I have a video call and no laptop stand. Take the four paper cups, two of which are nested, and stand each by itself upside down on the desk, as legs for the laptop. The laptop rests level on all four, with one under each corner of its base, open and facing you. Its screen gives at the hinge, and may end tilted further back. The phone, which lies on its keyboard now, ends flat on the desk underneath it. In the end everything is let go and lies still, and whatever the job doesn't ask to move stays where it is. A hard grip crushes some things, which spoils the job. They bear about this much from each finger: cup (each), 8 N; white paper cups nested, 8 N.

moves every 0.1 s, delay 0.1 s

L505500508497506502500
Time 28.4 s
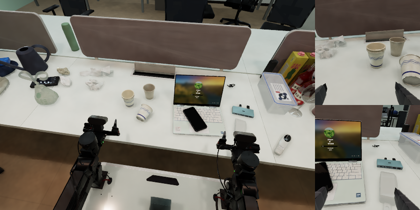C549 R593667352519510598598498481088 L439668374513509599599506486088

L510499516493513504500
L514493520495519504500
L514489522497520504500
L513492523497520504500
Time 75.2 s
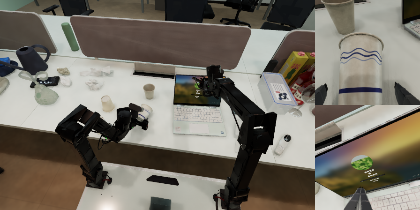C549 R565657422498567574588537470000 L479694399543545578588500452087

L508507515
L505502509501500500482
L501500503501500500482
L500499501501500500490
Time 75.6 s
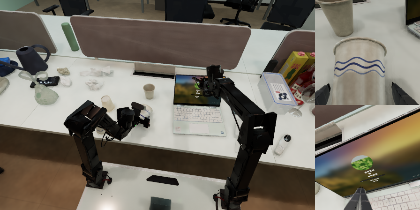C549 R565656422498567574588537470000 L481696403543544578588500452075

hold
hold
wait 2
L500500500500500500490
L500500500500500500490
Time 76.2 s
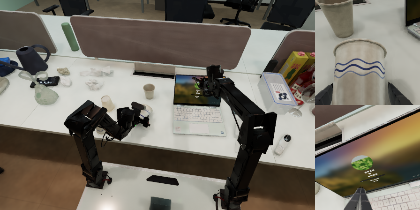C549 R565656422498567574588537470000 L482696403543544579587500452067

L500500500500500500495
hold
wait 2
L500487500
L499475500
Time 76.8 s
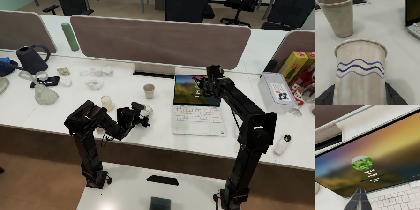C549 R565656422498567574588537470000 L482695403543544579587500452062

L500480501
L500495499
L499503498
hold
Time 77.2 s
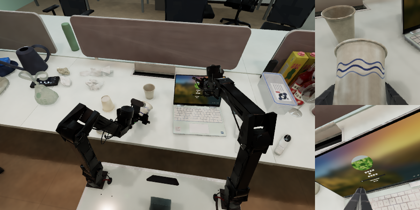C549 R565656422498567574588537470000 L482690403543543579587500452062

hold
hold
hold
hold
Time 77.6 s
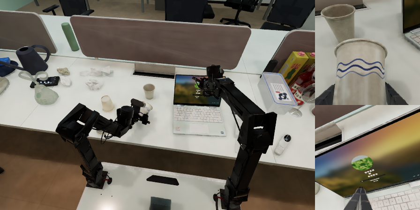C549 R565656422498567574588537470000 L482690403543544579587500452062

hold
L499497498493497497500
L497494496486494493500
L495495495481492491500
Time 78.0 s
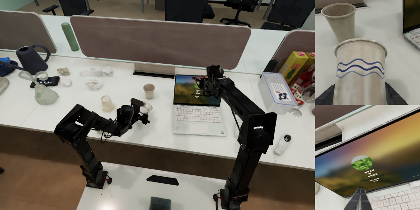C549 R565656422498567574588537470000 L481688403543546577588497453062

L494500493479491491500
L494501491478490492500
L495500490478490492500
L495499490479490493500
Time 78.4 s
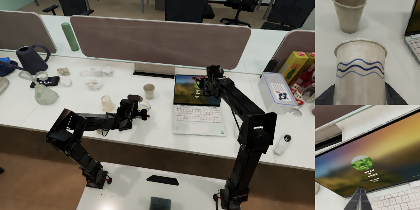C549 R565656422498567574588537470000 L480686401541560569591477466062

L495500489479490493500
L495499489478490493500
L496499489478490493500
L496499488478490494500
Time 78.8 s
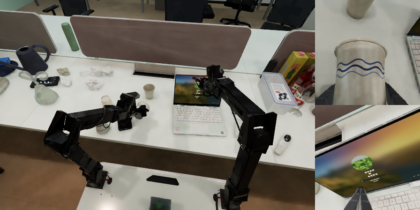C549 R565656422498567574588537470000 L479684398539572557592462485062

L497500488478490495500
L498501488478490495500
L498501487478490496500
L499501487478489496500
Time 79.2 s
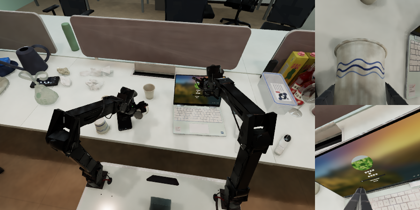C549 R565656422498567574588537470000 L478682394538582542589455507062

L499502487478489496500
L499503488477489497500
L500503488477490497500
L500503487477490498500
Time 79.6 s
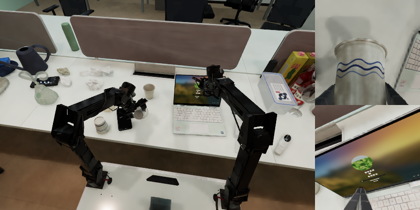C549 R565656422498567574588537470000 L479681391538589525584455530062

L500504487477490498500
L501504487477490498500
L501504486477490498500
L501504486477490499500
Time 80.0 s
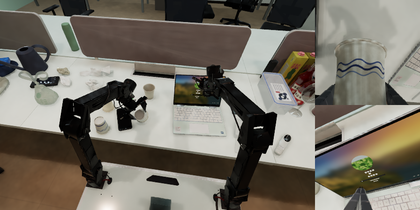C549 R565656422498567574588537470000 L480682388539592505578463550062

L501504487477490499500
L502505487476490499500
L502505487476490500500
L502506487476490500500
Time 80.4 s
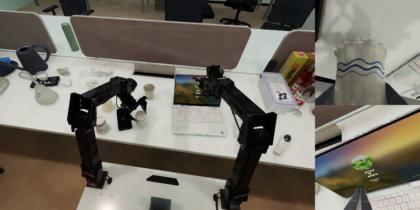C549 R565656422498567574588537470000 L481683385542590486571478567062

L502507487476490500500
L501510488480491500500
L501512489483493500500
L500514493489496500500
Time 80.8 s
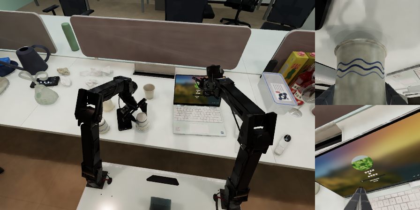C549 R565656422498567574588537470000 L482686383544584470563495577062

L499517495494498500500
L499511496497499500500
L500505497
L500501497497499500526
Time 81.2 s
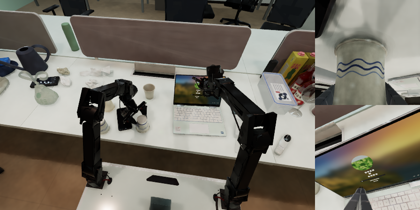C549 R565656422498567574588537470000 L482691382545583467562498579062

L500501496497499501526
L499501496497499501515
L499501497
L499501498
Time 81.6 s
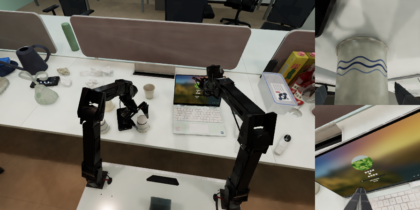C549 R565656422498567574588537470000 L482691381545582466561500579087

hold
hold
L495489504
L489479508
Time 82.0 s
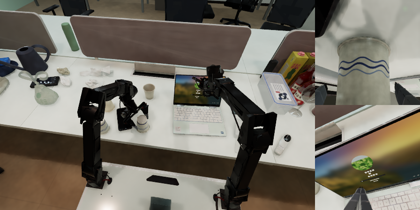C549 R565656422498567574588537470000 L482691381545582465561501580087

L485473511
L484474509
L489485504
L495496500
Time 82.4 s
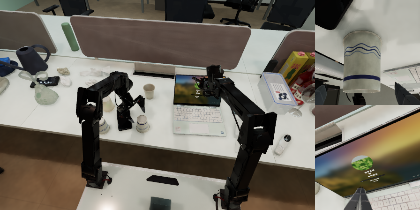C549 R565656422498567574588537470000 L477681386547581466559500581087

L498501499
hold
hold
hold
hold
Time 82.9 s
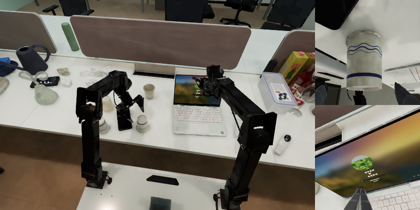C549 R565656422498567574588537470000 L476681386546581465560501580087

hold
hold
L495508512507502505500
L491516523514504509500
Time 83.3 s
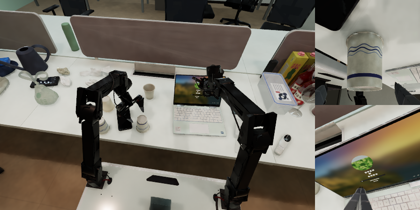C549 R565656422498567574588537470000 L476681386544583465561501580087

L493522531518505511500
L497524533518505512500
L502522532518504512500
L504520532519504512500
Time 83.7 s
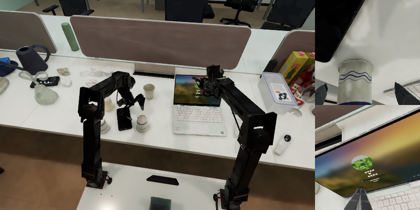C549 R565656422498567574588537470000 L474689395530593480567494574087

L504514530519503512500
L503511528519503512500
L503506527519503513500
L503502527519503513500
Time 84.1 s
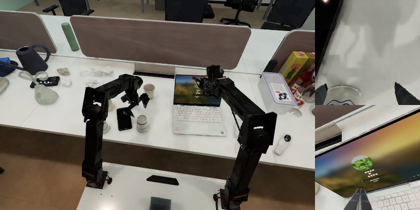C549 R565656422498567574588537470000 L476694405515599501573489568087

L504499526519503513500
L504498526519502513500
L505498525519502513500
L506499525519502513500
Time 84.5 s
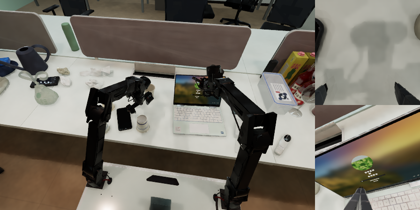C549 R565656422498567574588537470000 L478694413499597522578487561087

L507499524519502513500
L508498523520503513500
L509498522520503513500
L510497521520503513500
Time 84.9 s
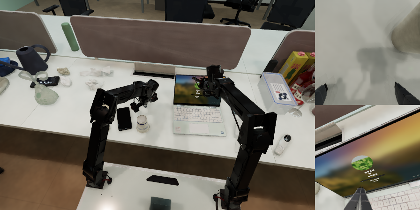C549 R565656422498567574588537470000 L482694419485589543583488554087

L510496519520503513500
L511494517520503513500
L511490516520502513500
L512487515520502513500
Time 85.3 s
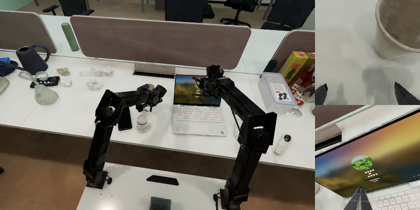C549 R565656422498567574588537470000 L486694424475574563588491546087

L512483514520502514500
L512481513520502514500
L512479511520501514500
L513478510520501514500
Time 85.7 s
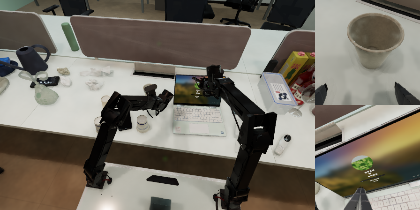C549 R565656422498567574588537470000 L492690428468553578592497539087

L507484507513500509500
L501490504507499503500
L497494503504498500500
L497495503503498500500
